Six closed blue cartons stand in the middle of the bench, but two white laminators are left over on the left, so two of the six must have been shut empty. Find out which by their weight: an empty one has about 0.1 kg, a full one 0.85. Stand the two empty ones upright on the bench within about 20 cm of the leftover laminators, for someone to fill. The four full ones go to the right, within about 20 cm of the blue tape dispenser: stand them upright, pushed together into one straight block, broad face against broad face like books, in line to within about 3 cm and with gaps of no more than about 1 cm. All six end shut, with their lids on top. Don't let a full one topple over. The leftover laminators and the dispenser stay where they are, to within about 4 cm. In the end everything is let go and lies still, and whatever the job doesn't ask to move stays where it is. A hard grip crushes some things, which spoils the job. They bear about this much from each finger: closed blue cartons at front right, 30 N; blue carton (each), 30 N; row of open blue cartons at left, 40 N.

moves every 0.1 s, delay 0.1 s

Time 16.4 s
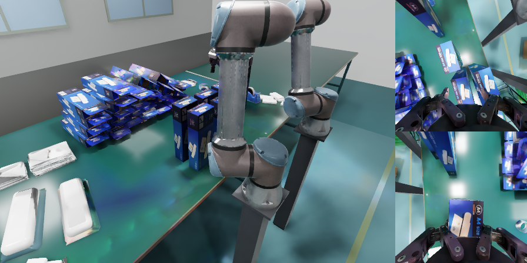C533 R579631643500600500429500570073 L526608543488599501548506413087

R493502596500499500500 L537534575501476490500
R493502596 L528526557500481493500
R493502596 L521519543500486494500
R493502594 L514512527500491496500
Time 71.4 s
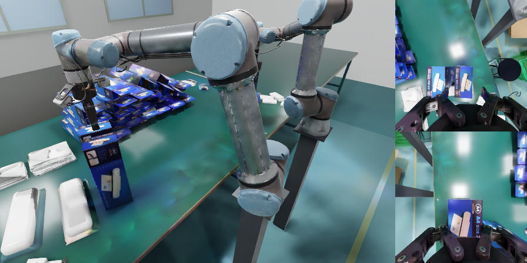C533 R590631620500600501427499569073 L405612423500600500550500414087

R575500592503500504500
R567500588502500503500
R559500584502500502500
R544503573
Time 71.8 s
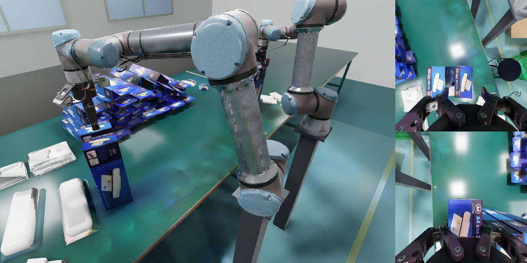C533 R606631639497600503428496569073 L405612423500600500550500414087

R532506563
R517511547
R506515535
R500517522
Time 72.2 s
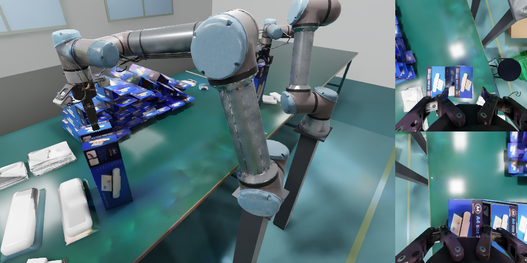C533 R617632658497600504428495569073 L405612423500600500550500414087

R497517514
R497515508
R497513504
R498509502
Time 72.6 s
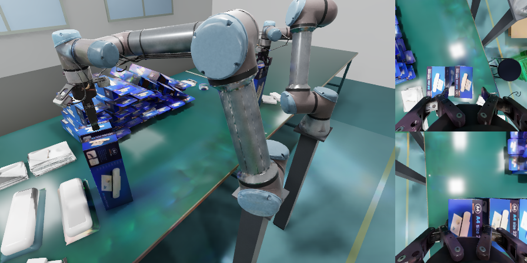C533 R617636662497600504428495569073 L405612423500600500550500414087

R498506501
R498504500
R498503500
R498503499
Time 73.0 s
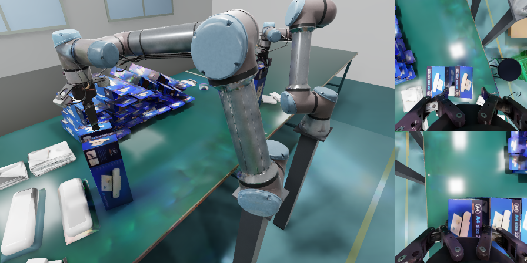C533 R617637662497600504428495569073 L405612423500600500550500414087

R498502499
R498502499
R499501499
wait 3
R500499500500500500505
R500499500500500500505
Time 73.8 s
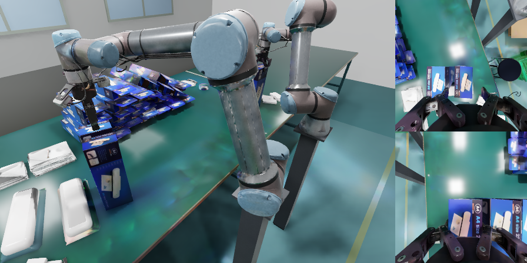C533 R616638662496600504428494569073 L405612423500600500550500414087

R500499500500500500505
R500499500500500500505
R501493500
R501488500
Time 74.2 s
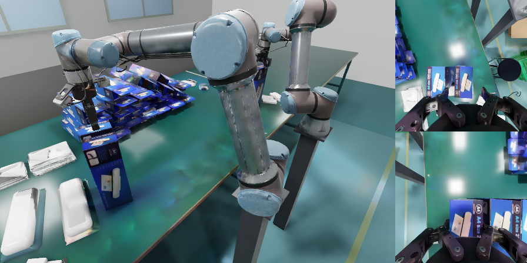C533 R616638662496600504428494569077 L405612423500600500550500414087

R501481500
R501476500
R501473500
R501471500
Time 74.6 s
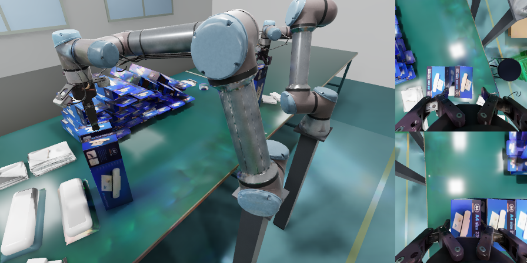C533 R616634662496600504428494569077 L405612423500600500550500414087

R501462500500500500510
R501454500500500500510
R501449500500500500510
R501447500500500500510
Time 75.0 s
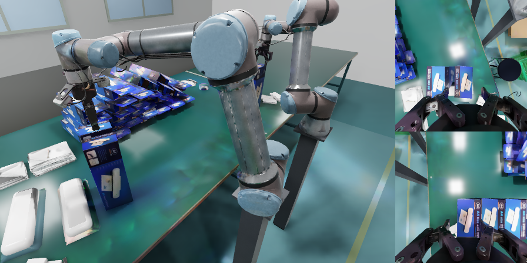C533 R616625662496600504428494569081 L405612423500600500550500414087

R501457500
R500466500
R500479500
R500488500
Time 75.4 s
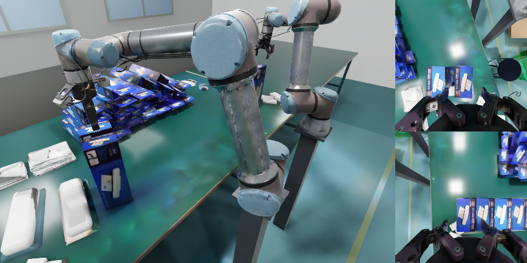C533 R616615662496600504428494569087 L405612423500600500550500414087

R500494500
R500497499
hold
hold
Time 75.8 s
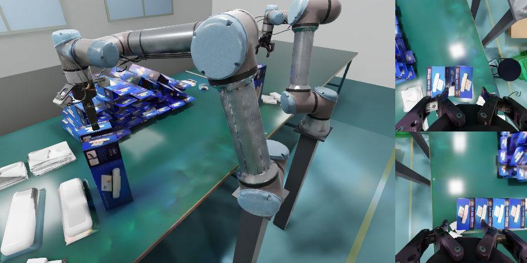C533 R616612662496600504428494569087 L405612423500600500550500414087

hold
hold
hold
hold
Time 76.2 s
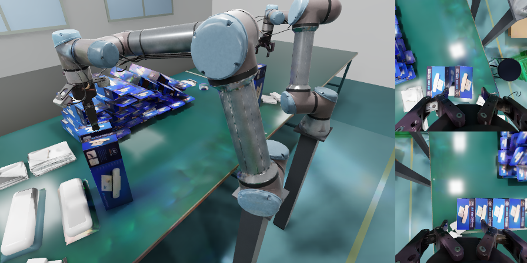C533 R616612662496600504428494569087 L405612423500600500550500414087

hold
hold
hold
hold
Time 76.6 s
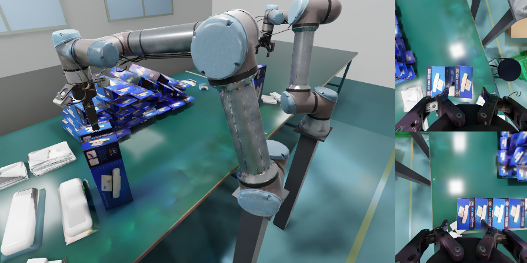C533 R616612662496600504428494569087 L405612423500600500550500414087

hold
hold
hold
hold
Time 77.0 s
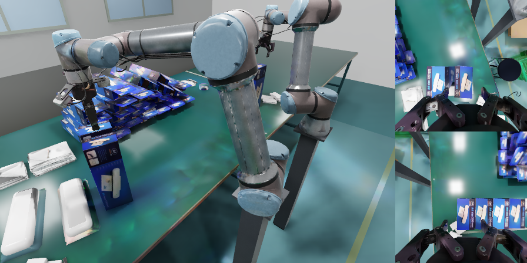C533 R616612662496600504428494569087 L405612423500600500550500414087

done
